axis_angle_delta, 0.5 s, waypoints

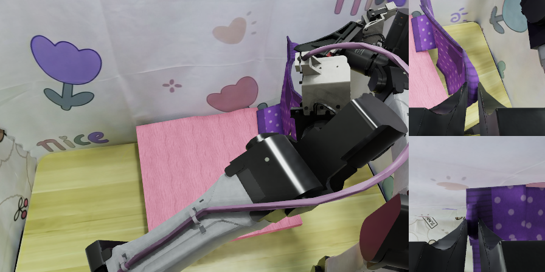R 434 -235 373, 83 51 -21, -3 -34 -94, 12. L 208 -199 394, 75 -50 -43, -37 -86 37, 12. Camera -50 53 834, 54 -9 -84, -16 -99 0

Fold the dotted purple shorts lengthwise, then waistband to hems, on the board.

right position: -0.3 -2.3 4.3; rotation: 0.97 0.01 0.24 9.3; gripper: 0.0
left position: 0.0 -2.9 3.3; rotation: -0.84 -0.51 0.19 10.1; gripper: 0.0
